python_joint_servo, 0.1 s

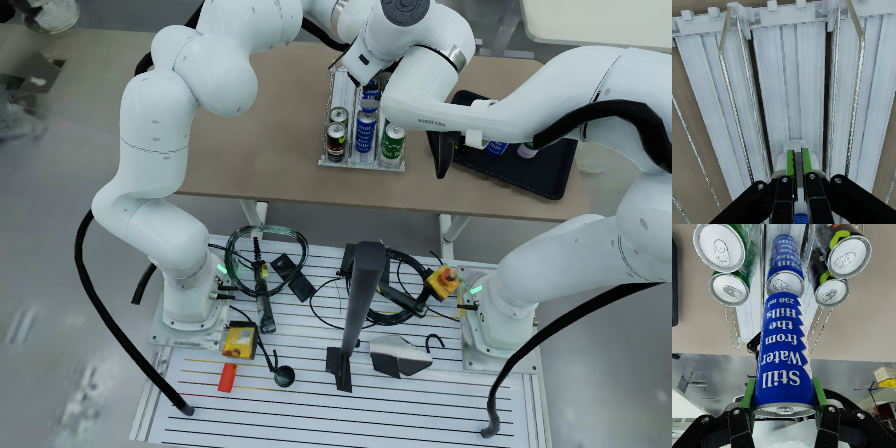R joints 32 -17 16 -127 -23 134 -124, 411 -16 271, 55 6 -83, -11 99 0, 54. L joints -24 34 -17 -83 7 113 -41, 546 -18 52, -7 0 -100, -1 -100 0, 10. Camera -305 16 907, 43 3 -90, 8 -100 1
right.servo_j([0.557, -0.302, 0.287, -2.224, -0.405, 2.334, -2.158])
right.gripper.move(0.054)
left.servo_j([-0.415, 0.585, -0.297, -1.451, 0.119, 1.968, -0.721])
left.gripper.move(0.010)

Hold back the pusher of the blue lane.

right.servo_j([0.534, -0.232, 0.265, -2.153, -0.421, 2.349, -2.194])
right.gripper.move(0.013)
left.servo_j([-0.418, 0.593, -0.294, -1.441, 0.123, 1.969, -0.719])
left.gripper.move(0.000)
